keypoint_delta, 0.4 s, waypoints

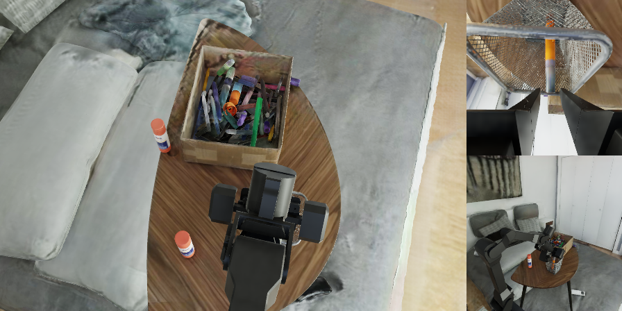R 71 690 246, 18 77 61, -97 5 22, 25. Camera 811, 0 90 43, 100 0 0

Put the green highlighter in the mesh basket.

R494449525498489511509511483
